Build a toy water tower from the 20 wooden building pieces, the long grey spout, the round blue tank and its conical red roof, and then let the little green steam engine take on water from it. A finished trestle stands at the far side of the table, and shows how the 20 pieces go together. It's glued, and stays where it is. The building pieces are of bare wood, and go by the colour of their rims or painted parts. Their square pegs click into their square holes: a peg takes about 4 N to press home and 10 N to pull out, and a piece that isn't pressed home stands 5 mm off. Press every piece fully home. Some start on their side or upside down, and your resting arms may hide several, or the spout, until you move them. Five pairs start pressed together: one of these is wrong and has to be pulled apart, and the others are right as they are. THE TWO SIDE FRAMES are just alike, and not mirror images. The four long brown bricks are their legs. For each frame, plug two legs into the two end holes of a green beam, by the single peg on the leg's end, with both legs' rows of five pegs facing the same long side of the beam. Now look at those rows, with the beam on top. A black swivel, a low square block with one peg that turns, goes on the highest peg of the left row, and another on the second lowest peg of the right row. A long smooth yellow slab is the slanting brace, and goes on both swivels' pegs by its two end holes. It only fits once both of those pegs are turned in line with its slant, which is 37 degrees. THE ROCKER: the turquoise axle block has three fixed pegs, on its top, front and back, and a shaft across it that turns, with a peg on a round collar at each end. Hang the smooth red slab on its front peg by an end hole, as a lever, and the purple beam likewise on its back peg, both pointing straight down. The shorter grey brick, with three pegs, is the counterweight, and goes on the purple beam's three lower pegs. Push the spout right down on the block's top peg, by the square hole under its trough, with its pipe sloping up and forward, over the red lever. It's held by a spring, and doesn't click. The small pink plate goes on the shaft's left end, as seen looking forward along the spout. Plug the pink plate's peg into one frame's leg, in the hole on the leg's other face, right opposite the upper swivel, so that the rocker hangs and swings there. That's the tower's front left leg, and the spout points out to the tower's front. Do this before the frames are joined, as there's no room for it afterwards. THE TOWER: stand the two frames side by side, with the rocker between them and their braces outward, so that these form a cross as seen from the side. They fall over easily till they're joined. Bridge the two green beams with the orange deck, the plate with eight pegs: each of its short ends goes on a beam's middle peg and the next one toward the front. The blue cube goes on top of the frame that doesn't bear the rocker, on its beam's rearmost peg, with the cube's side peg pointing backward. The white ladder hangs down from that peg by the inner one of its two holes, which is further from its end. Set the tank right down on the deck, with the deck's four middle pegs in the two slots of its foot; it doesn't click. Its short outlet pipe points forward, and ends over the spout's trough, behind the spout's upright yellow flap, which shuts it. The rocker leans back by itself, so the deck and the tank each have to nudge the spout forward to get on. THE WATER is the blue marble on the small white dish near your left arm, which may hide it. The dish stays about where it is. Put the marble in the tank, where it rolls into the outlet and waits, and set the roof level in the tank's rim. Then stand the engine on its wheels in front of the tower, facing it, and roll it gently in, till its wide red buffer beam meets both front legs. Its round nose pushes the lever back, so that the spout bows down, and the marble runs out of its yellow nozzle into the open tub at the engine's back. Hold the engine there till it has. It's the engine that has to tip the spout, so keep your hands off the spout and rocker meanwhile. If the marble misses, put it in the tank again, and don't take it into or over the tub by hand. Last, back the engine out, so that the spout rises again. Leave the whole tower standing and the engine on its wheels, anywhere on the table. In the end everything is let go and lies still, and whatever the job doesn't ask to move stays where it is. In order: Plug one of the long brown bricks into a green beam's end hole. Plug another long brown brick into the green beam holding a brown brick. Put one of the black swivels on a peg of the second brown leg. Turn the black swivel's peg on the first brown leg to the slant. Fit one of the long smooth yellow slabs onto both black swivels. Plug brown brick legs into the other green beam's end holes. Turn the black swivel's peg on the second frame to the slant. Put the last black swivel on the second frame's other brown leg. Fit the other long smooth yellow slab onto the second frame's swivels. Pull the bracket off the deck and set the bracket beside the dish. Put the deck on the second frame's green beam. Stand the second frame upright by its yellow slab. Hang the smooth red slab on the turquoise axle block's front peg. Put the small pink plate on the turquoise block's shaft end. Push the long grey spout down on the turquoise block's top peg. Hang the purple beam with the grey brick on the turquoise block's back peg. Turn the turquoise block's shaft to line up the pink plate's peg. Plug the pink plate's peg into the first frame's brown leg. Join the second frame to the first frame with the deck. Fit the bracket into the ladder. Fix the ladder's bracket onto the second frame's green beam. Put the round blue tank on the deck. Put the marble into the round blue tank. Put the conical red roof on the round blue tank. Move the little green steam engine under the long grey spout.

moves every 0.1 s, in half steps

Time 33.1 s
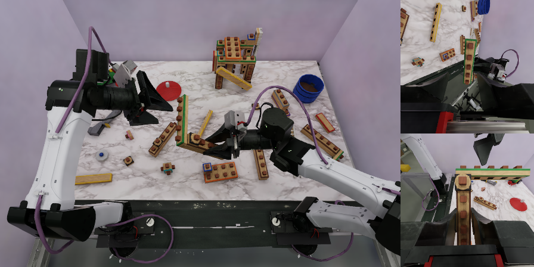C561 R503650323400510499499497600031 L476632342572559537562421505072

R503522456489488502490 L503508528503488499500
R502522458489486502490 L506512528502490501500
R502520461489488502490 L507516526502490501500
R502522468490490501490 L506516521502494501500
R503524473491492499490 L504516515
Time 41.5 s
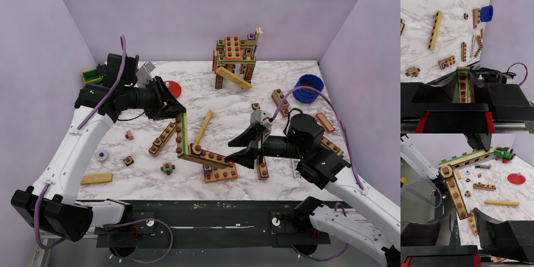C561 R521650320404520519523518596049 L487640349568561541564424507031

R560518504466548475500
R567520501466548475500
R572526500469548475500
R575530499469550475500
R571542509472550474500
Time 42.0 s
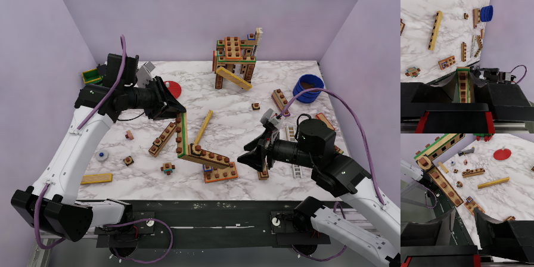C561 R532654321416537539550528582049 L487640349568561541564424507031

R567550518473552475500
R559560530476552475500
R555566537479552474500
R551576543480552472500
R547590545480550472500
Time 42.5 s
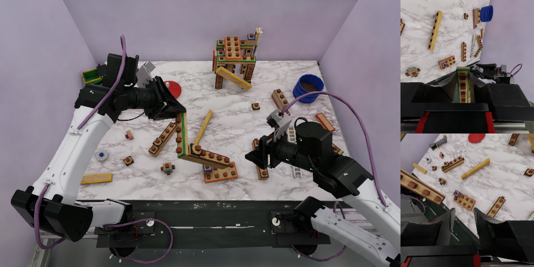C561 R541662326435552556574527561049 L487640349568561541564424507031

R538578533484538477500
R541578532487538477500
R542570535493540478500
R535554530495534482500
R539558531496536481500
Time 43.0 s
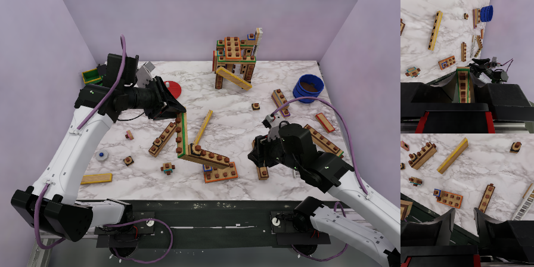C561 R548677331456565562589520542049 L487640349568561541564424507031

R544560534499540480500
R536550529499534483500
R543554526501534481500
R542546528504534483500
R543546526505532482500
